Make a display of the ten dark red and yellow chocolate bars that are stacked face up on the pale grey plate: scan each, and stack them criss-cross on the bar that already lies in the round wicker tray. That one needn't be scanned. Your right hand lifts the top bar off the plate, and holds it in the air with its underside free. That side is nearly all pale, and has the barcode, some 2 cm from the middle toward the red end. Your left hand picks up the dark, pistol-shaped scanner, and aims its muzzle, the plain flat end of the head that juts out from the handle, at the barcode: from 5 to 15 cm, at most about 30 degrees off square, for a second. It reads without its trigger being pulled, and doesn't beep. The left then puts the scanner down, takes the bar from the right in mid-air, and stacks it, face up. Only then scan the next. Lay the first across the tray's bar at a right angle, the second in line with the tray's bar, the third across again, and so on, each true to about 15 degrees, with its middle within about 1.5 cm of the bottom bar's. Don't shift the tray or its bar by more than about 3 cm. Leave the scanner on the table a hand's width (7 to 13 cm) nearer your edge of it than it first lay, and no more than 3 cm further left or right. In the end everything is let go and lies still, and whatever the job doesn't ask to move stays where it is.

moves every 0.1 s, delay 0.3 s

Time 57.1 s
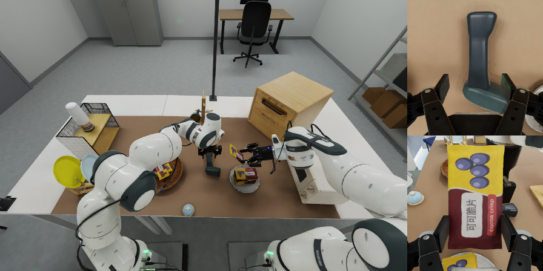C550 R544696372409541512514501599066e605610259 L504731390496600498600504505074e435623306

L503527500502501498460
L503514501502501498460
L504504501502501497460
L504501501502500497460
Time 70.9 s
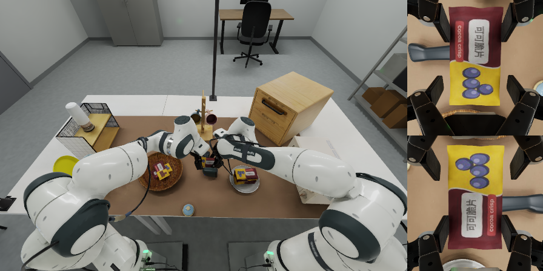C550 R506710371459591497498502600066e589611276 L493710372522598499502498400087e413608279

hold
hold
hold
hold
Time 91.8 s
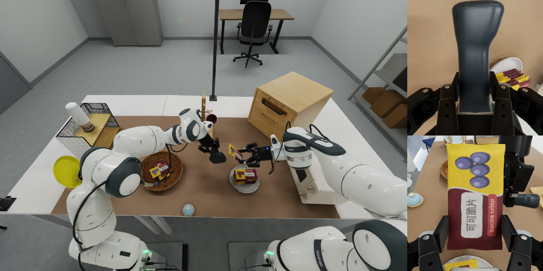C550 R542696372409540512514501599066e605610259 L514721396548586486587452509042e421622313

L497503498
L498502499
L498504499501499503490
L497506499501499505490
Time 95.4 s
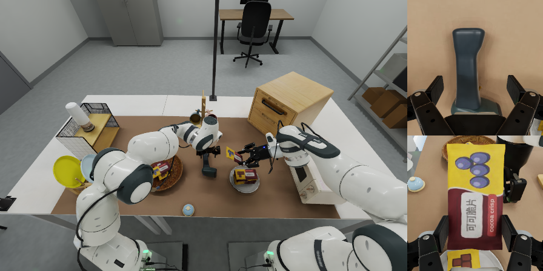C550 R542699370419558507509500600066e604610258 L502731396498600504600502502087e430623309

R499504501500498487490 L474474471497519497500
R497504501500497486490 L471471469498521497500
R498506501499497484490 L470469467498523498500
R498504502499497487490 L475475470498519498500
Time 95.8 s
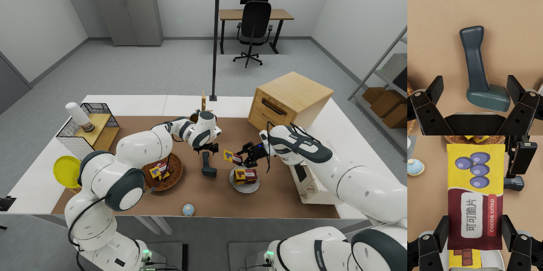C550 R541701370429570504506500600066e602610257 L497721394501600505599500485087e425618302

R497505503499497486490 L473472469499521498500
R497507503499497484490 L471469467499524497500
R497507504499497487490 L476476470498520498500
R492507505499497487490 L476476469498521498500
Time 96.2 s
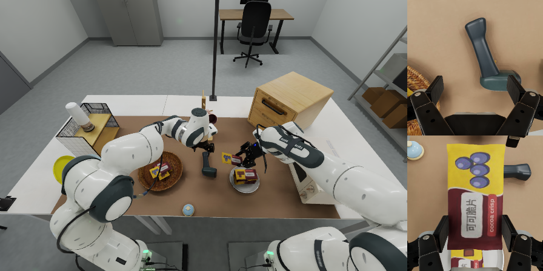C550 R541702369440580501502500600066e600610257 L492712391503600506594499467087e421613294

R489509506499497487490 L477478469499524498500
R478510507499498489490 L484483469499528497500
R466510507499498492490 L488488470499530496500
R457510508499499496490 L494493471499530496500
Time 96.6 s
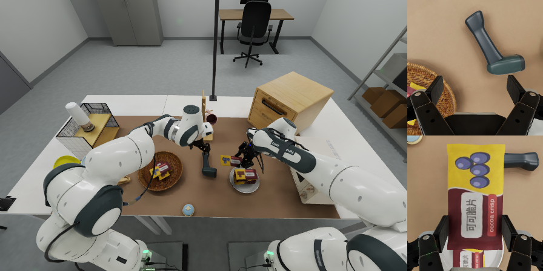C550 R540704368453588499500501600066e598610258 L487705387506600507586498448087e417610286

R451511508 L497497472500530496500
R448511508 L500498473500531496500
R446511508 L502499474501531496500
R447510508 L504499475501531496500
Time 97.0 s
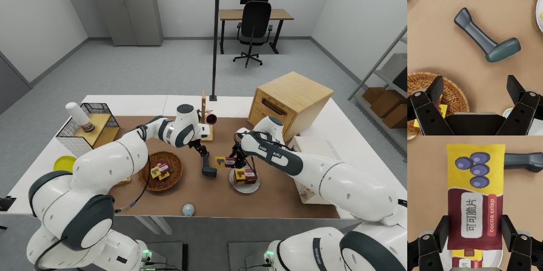C550 R530705368459591499499501600066e595610262 L486701383511599506568497427087e415609281

R448510508 L505499476501531495500
R455508507 L505499477501531495500
R462508506 L505498477501530495500
R474506506 L505500477502529495500
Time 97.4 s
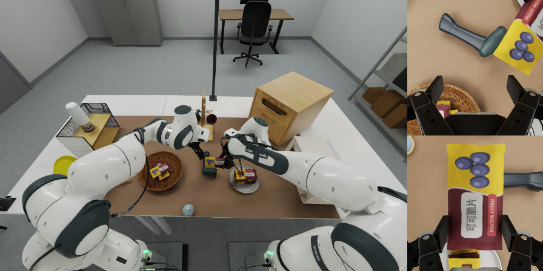C550 R516708369459591499499501600066e592610268 L488700379515599504544497410087e414608278

R484505505 L505501477501529495500
R491504505 L505509479501523496500
R493503504 L504515482500517496500
R494503504 L502516485500511497500
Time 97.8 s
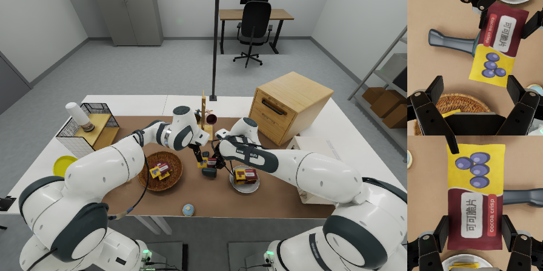C550 R508709370459591498499501600066e590610273 L490699376519598502517499401087e413608277

R494503503 L502517487499507497500
R495503503 L502516489499505497500
R496502502 L503515491499504497500
R498501502 L503515492499503498500
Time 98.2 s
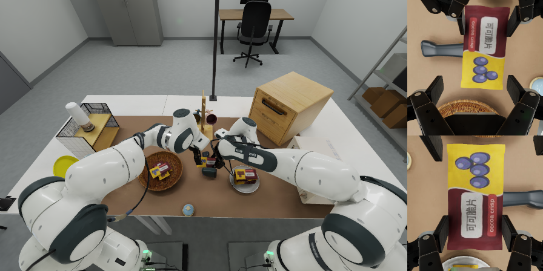C550 R508709371459591498499501600066e589610274 L491702374520598501505500400087e413608276

L503515492499503498500
L503515492499503498500
L502513492499503498500
R501499499 L502511492498503498500
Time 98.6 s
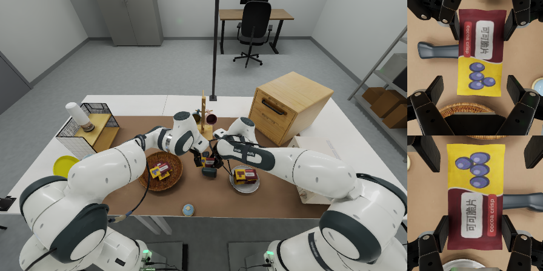C550 R506710371459591497498502600066e589611275 L492705373520598501504500400087e413608277

R501500498 L501510492498502498500
R501500498 L501508492499502498500
R501500498 L501506492499502498500
R502500499 L501505492499502498500
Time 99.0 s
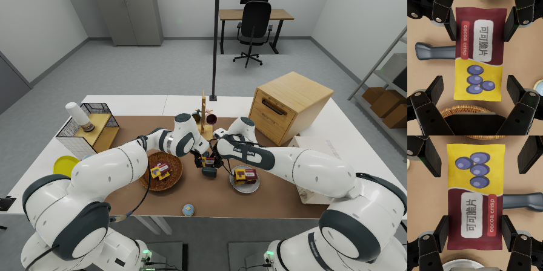C550 R506710372459591498498502600066e589611276 L492708373520598500504500400087e414608278

R502500499 L501505492499503498500
R502500499 L501505492499503498500
R501500498 L501504492499502498500
R501500498 L500502494
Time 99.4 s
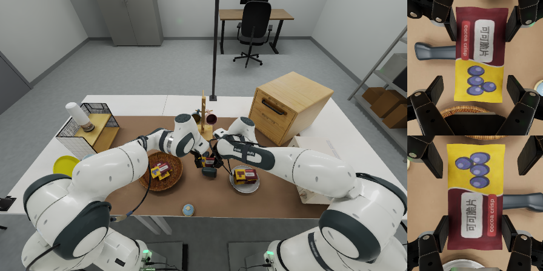C550 R506710372459591498498502600066e589611276 L492708373520598500504500400087e414609278

R501500498 L500500496
R501500498 L499498498
R501500498 L499497499
R501500498 L499497499
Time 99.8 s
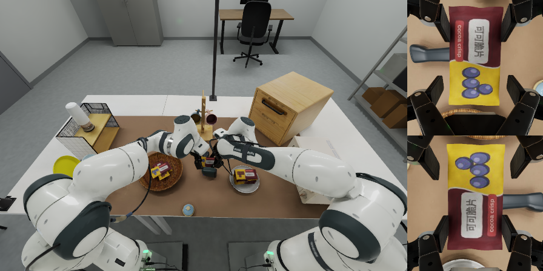C550 R506710372459591498498502600066e589611276 L493710372522598499502498400087e414608278

R501500498 L499498499
R501499498
hold
hold
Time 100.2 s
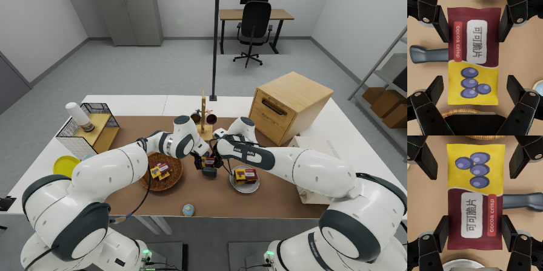C550 R506710371459591498498502600066e589611275 L493709371522597499502499400087e414608277

hold
hold
hold
hold
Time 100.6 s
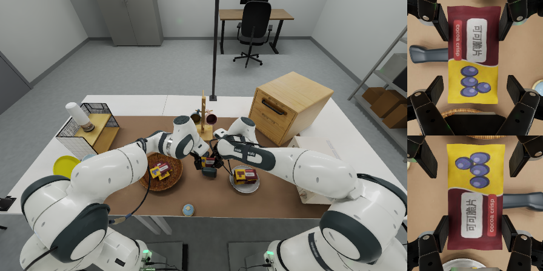C550 R507709371459591498498502600066e589611275 L492709371522597499502499400087e413608277

L499500501500500500460
L500500501500500500460
L500500500500500500460
L500500500500500500460
L500501500499500500460
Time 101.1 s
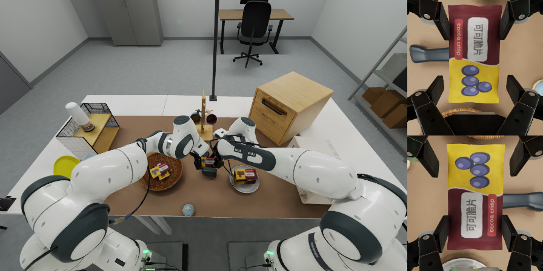C550 R507709371459591498498502600066e589610275 L492709371522597499502499400070e413608277

L500501500499500500460
L500501500499500500460
L500501500
L500501500
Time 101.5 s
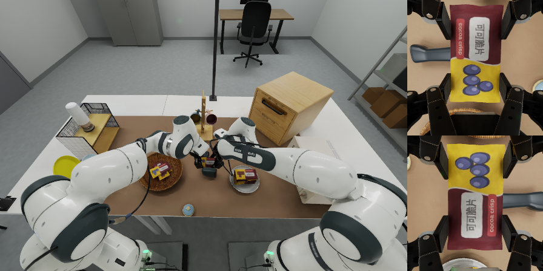C550 R507710371459591498498502600066e589610275 L492709371522597499502499400066e413608277

L500501500
L500501500
R499500501500500500522 L500501500
R499500501500500500522 L500501500
R499500501500500500522 L501501500
R499500501500500500515 L500500500
hold
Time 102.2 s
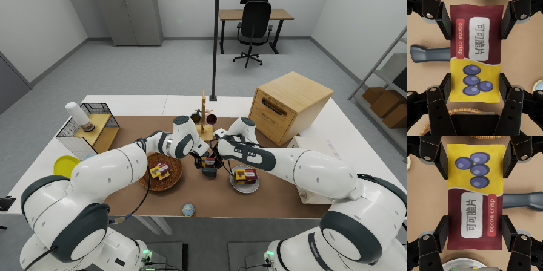C550 R507710371459591498498502600078e589610275 L492709371523597499502498400066e414608277

L501497500
L501497501
L501497501
L501497501
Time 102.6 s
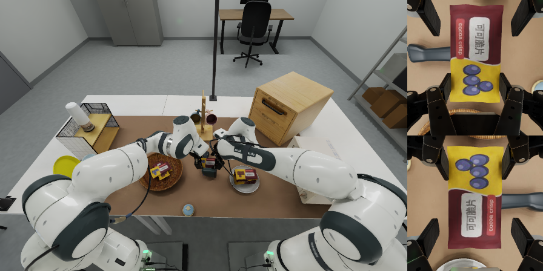C550 R507709371459591498498502600087e589610275 L492710371522597498502498400066e414608277

hold
hold
hold
R502497501 L493500499
R504494501 L486500499
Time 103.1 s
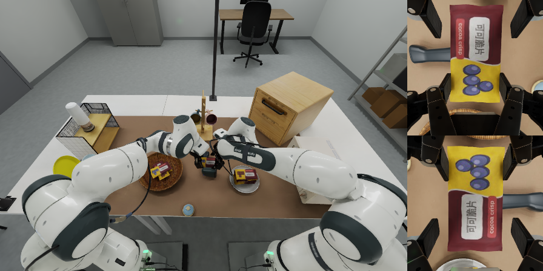C550 R507709371459591498498502600087e589610275 L492709371523597498502498400066e414608277

R511490501 L472501500501504500490
R518488499 L458502501501507500490
R519489497 L461502500501506500490
R527492495 L458504499500510499490
R535497493500498498500 L458507499500514498490
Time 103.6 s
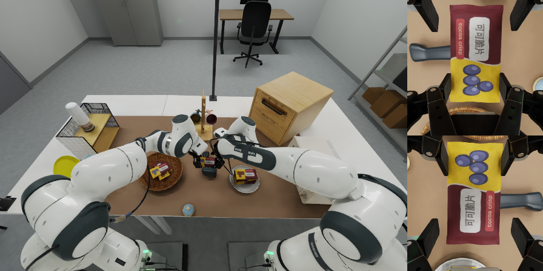C550 R508708372459591498499501600087e590610274 L488709373522598498498498400066e413608277

R535501491500498498500 L463507498500514498490
R542507489500497498500 L460509500499515498490
R546512487500497498500 L458510500499517498490
R542512487501497498500 L465509500500515498490
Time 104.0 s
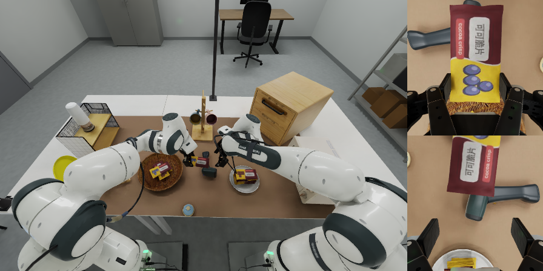C550 R514706373459591498500502600087e591610272 L476711375522597495486498401066e411608276

R545514486501498498500 L463510501500516497490
R547514485501498498500 L461512502499518497490
R541512486501498498500 L466511501499516498490
R544513487501497498500 L463513504499517498490
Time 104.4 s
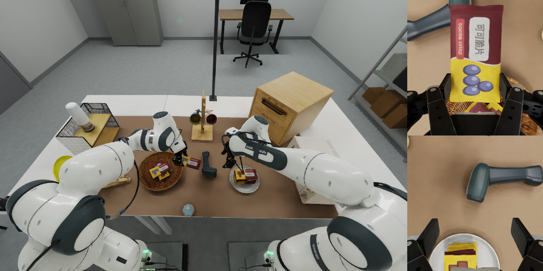C550 R526710371461592498500502600087e593610268 L464713377522597490467497406066e409608277

R546514487501497498500 L461514505499518498490
R540512487501497498500 L466513505499516499490
R543513487501498498500 L462513507499517499490
R545514486501498498500 L459513509499519500490
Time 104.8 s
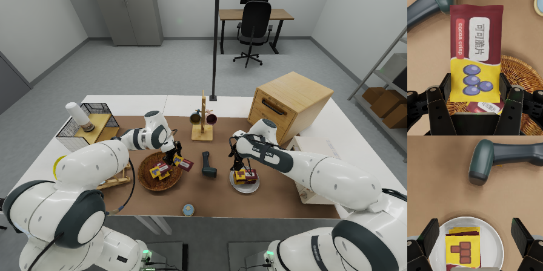C550 R535714370462593498500502600087e595610265 L454716378522596486453498412066e408608279

R539512487501497499500 L464511509500516501490
R542513487501497499500 L460512510500517501490
R544514487501497499500 L457513510499519501490
R538512488 L462512508499517501490
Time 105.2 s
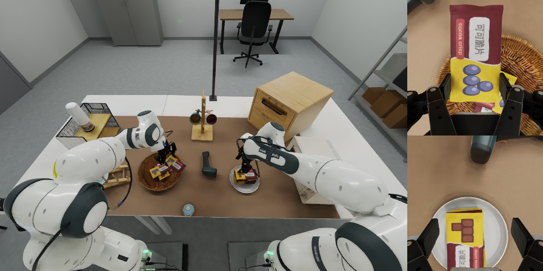C550 R547718368464593498501503600087e596610263 L444719380522596481438499421066e408609282

R537515488501498499500 L459514509499517501490
R534515488 L460516509499518501490
R527513489 L467514508499515502490
R522515491502498499500 L473518507499511502490
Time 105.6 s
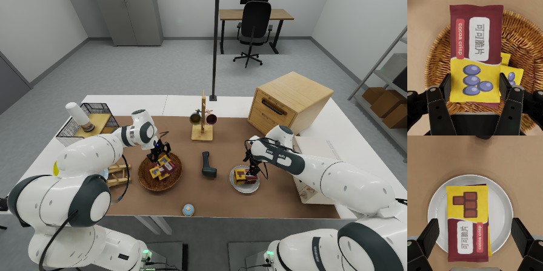C550 R557722367465594497500503600087e597610262 L433722382520595478426500433066e407609287

R516515493502498499500 L480520506499508502490
R513516494502498499500 L484521504499507502490
R510515495502498499500 L487521504500505503490
R508514497502498500500 L490520505501503503490
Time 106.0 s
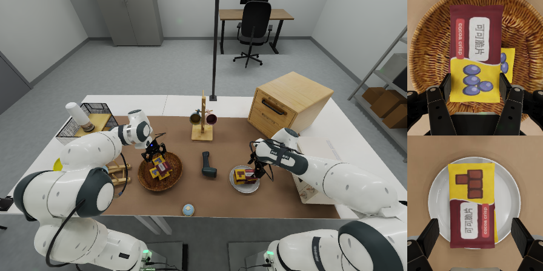C550 R563726365466594497500504600087e598610261 L426726383518595475418500443066e407610291

R506513498502498500500 L492517506502502503490
R505512498 L493516506502501503490
R504512499 L493515506503501503490
R503511499 L494516506503500503490
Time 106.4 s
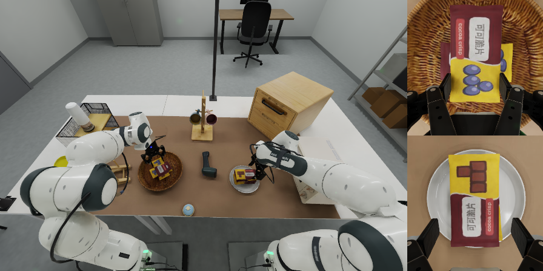C550 R565729364467594497500503600087e598610262 L424730383517595472416499446066e408611294

R503511499 L494516505503500502490
R502509498 L494514504502500502490
R502508498 L495511503502500502490
R501506498 L495508503503500502490
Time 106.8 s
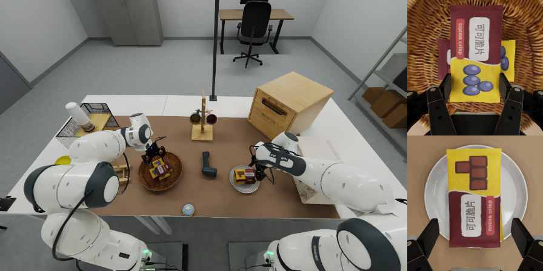C550 R565731364468595497500503600087e597610263 L424733384516595472416499446066e408612296

R501505498 L495506504503500502490
R501504498 L496506503503500502490
R501504499 L496506503503500502490
R500503498 L496505501
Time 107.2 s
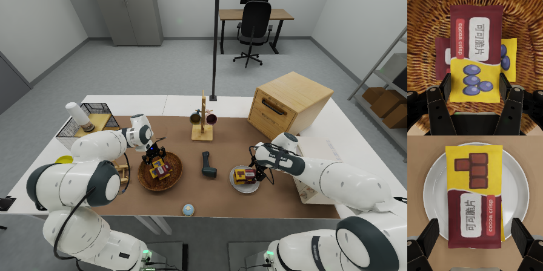C550 R566731364468595497500503600087e597610263 L424734384516595472416498446066e408612297

R499502499 L496504500
R498501499 L497502499
hold
hold
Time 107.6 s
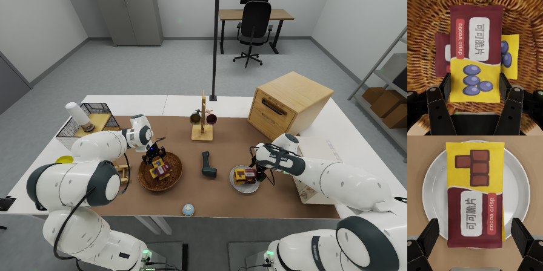C550 R566733364467594498499502600087e598610263 L423736385515595474416499446066e408612297

hold
hold
hold
hold
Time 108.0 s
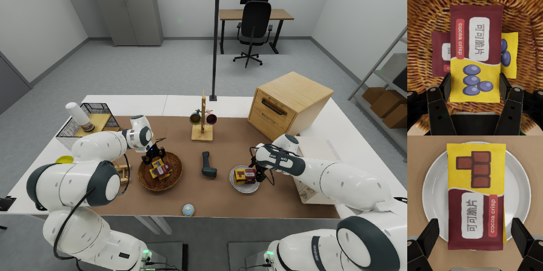C550 R566733364467594498498502600087e598610263 L422736385514596474416498446066e408612297

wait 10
L501502501
L502503502
L502505502
L502506503
L502506503
L501506504
R500499500500500500460 L501505504500499500522
R500499500500500500460 L501505504500499500522
R500500500500500500460 L501505504500499500522
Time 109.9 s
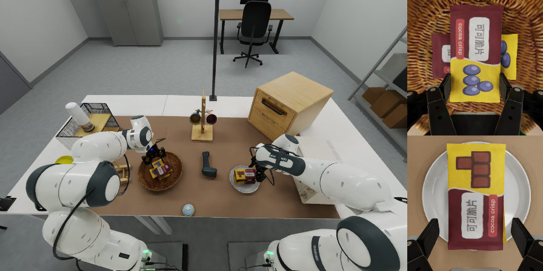C550 R566733364467594498498502600087e598610263 L423736384514595474415498447066e408612297

R500500500500500500460 L501505504500499500515
R500500500500500500460 L501505504
R500500500500500500460 L501505504
R500500500500500500460 L501503503
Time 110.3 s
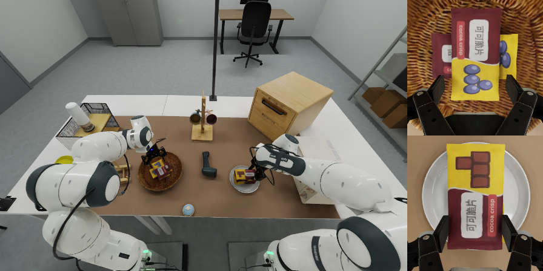C550 R566732364467594498498501600066e598610263 L423736384514596474416498447087e408612297

L502501503
L502499503
L502498503
L502498502
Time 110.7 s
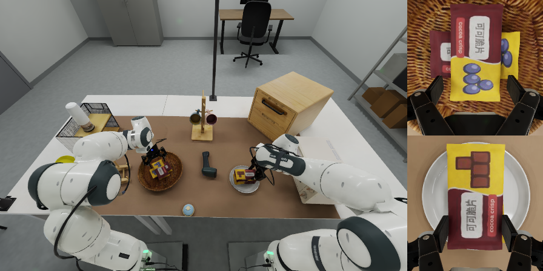C550 R566732364467594498498501600066e598610263 L423738384514596474416498446087e408613298

L502499501
R500496500 L501489502
R500492500 L500479504
R500488500 L504474505499494500500
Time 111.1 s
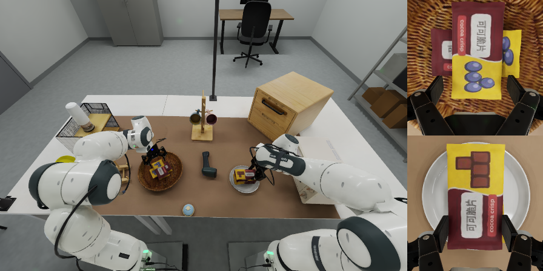C550 R566732364467594498498501600066e598610263 L423738385514596475416498446087e409613298

R500484499 L508471503498489501500
R499482499499500501490 L515477499498483502500
R499481498 L522483496498479503500
R499481499498501502490 L527488494497476503500
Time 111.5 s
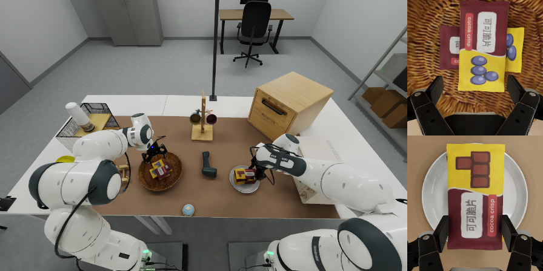C550 R566731364466594499498500600066e598610262 L424733389515596476419498442087e409613298

R498481499498501503490 L529491494497474503500
R497481500498502505490 L528493495498474503500
R495481500498502506490 L527494497499473504500
R493482500498502508490 L526494497500473504500
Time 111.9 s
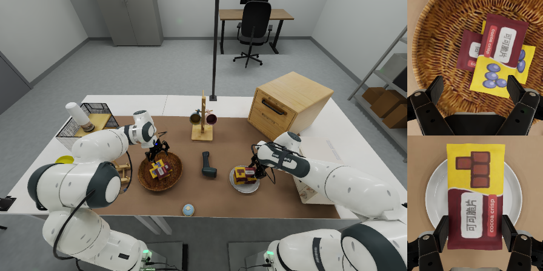C550 R565726364465594500498499600066e599610259 L431730389517596477434494425087e409612296

R491484500498501509490 L526495496500473504500
R490485501499501509490 L526495495500473504500
R489486501499500510490 L525495494500473504500
R488486501499500510490 L525495494501473504500
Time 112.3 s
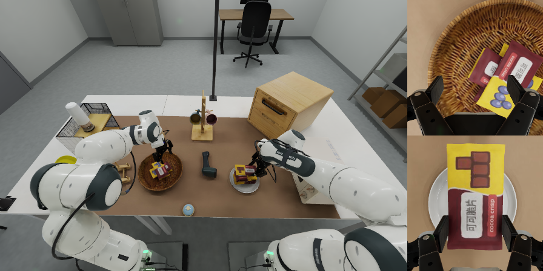C550 R563721365459591501501500600066e599610257 L440729390518596481457490410087e411612296

R487485501499499511490 L524495494501473504500
R488485501500499511490 L524496494500472504500
R488485501500499511490 L524496494500472504500
R488485501500499510490 L523496494500473504500
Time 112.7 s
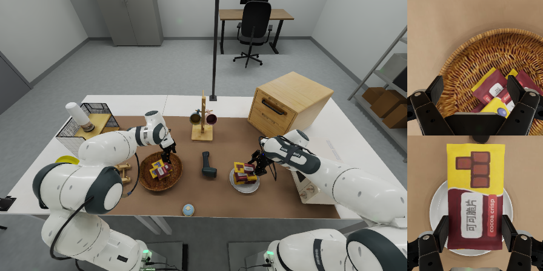C550 R561718366451587502504500600066e600610256 L449728391518597485484488402087e412612295

R488485501500499510490 L523496495500473504500
R487485502500499510490 L522496495500473504500
R487485502500499511490 L521496496500473505500
R487485502500499511490 L521496497501474506500
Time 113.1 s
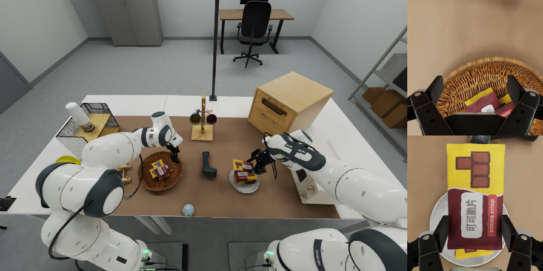C550 R558715367442582504505499600066e601611256 L458728391518598489513487402087e414612294

R488486501500500511490 L520497498501474506500
R488486501500500511490 L521497499501474506500
R488486501500499511490 L520496501500474506500
R488486501500499511490 L521497503500474506500
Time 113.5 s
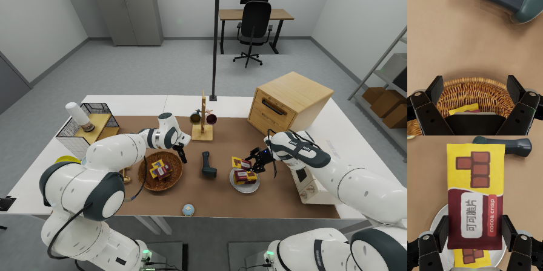C550 R555711368435575506507499600066e602611256 L466727390517598493540487409087e415612293

R488485501500499510490 L521497505500474506500
R488485502500499510490 L522499506500474506500
R488485502500499510490 L523500506500474506500
R488485502501499511490 L524500507500474506500
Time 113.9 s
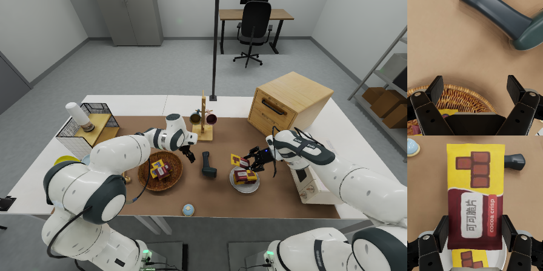C550 R552708368428569507509499600066e603611256 L474726389514599496564488424087e417612293

R488486502501500511490 L524500507500474506500
R488486502501500511490 L523499507500474507500
R488487502500499511490 L523499507499474507500
R488488501500499511490 L522499506499474507500
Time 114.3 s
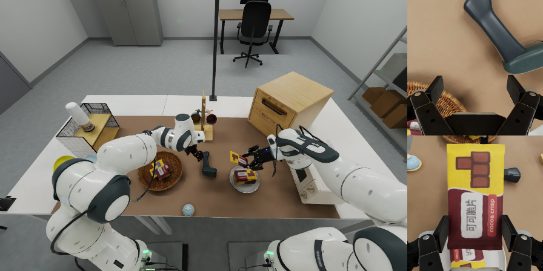C550 R548703370421560510512499599066e604611256 L483725389510600499585491448087e421614295

R489489501500499510490 L522498505498474507500
R492493501500499507490 L513498504499482506500
R492495501500499507490 L511498504499483505500
R492495501500499507490 L509498504499484505500
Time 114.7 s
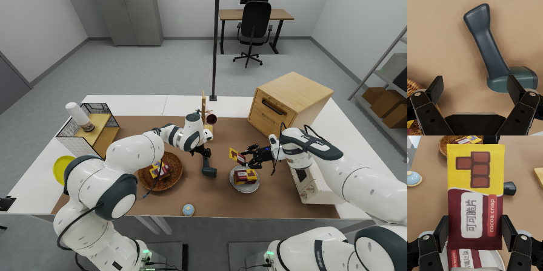C550 R546700370416553511513499599066e605611257 L491725390506600500595494470087e424615298

R492496500500499507490 L508497504498484505500
R494499500500498505490 L504498503499489505500
R494500499500498504490 L503498504499491505500
R495500499500498504490 L502498504499492505500
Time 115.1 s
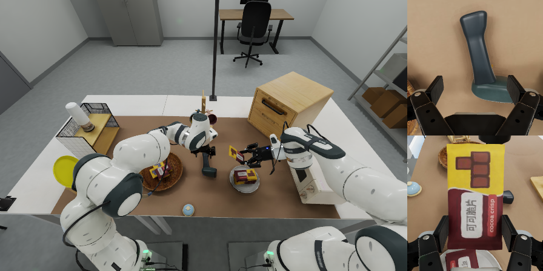C550 R544697371413547513515500599066e605611257 L497725390504600500599496487087e427617300

R494499499500498504490 L502497503499492505500
R494499499500498505490 L502497504499492505500
R494499499500498505490 L502497504500492505500
R495500499500498504490 L501498504500492505500
